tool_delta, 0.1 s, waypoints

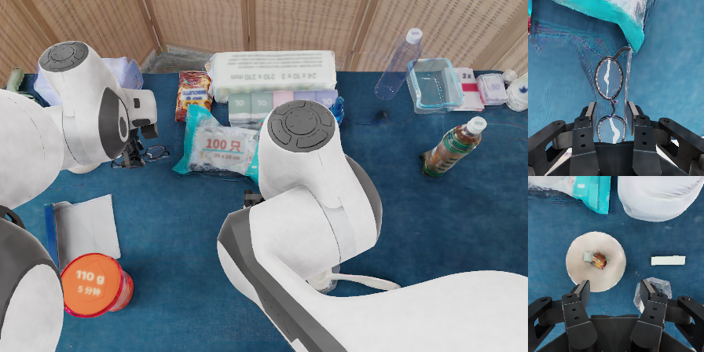R 39 650 185, 0 100 0, 100 0 -1, 57. L -283 748 348, 1 100 -1, 22 -1 -98, 34. Camera 819, 1 93 37, 100 -1 0

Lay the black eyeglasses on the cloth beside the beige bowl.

R494524477500500499528 L501527499501500499467
